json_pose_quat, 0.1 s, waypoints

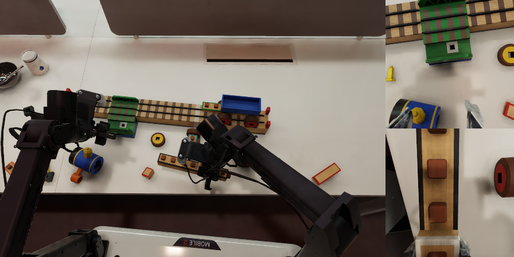R 260 -7 108, 0 31 -95, 99 -15 -5, 30. L 317 312 206, 49 -1 -87, -16 -98 -8, 47. Camera 15 5 878, 43 4 -90, 8 -100 0
{"right": {"position": [0.260, -0.007, 0.108], "rotation": [0.117, -0.750, -0.643, -0.101], "gripper": 0.030}, "left": {"position": [0.317, 0.312, 0.206], "rotation": [0.016, -0.964, 0.089, -0.251], "gripper": 0.047}}

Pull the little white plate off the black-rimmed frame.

{"right": {"position": [0.256, 0.000, 0.131], "rotation": [0.168, -0.793, -0.578, -0.093], "gripper": 0.000}, "left": {"position": [0.323, 0.287, 0.216], "rotation": [0.028, -0.936, 0.166, -0.309]}}
